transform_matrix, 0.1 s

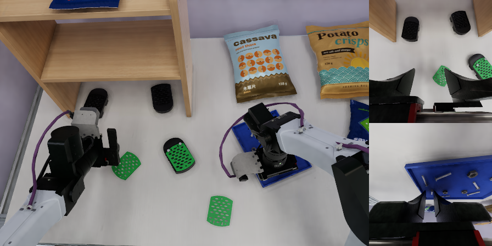R 283 -213 17, 0 -11 -99, 96 28 -3, 21. L 316 290 84, 81 -3 -59, -5 -100 -1, 83. Camera -14 -12 852, 46 9 -88, 4 -100 -8
right matrix: -0.280 0.960 0.000 0.283 0.954 0.279 -0.113 -0.213 -0.108 -0.032 -0.994 0.017; gripper: 0.021
left matrix: 0.586 -0.046 0.809 0.316 -0.031 -0.999 -0.035 0.290 0.810 -0.005 -0.586 0.084; gripper: 0.083

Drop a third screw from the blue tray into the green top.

right matrix: -0.281 0.960 0.015 0.286 0.954 0.281 -0.103 -0.205 -0.103 -0.014 -0.995 0.020; gripper: 0.022
left matrix: 0.586 -0.048 0.809 0.316 -0.032 -0.999 -0.036 0.290 0.810 -0.005 -0.587 0.084
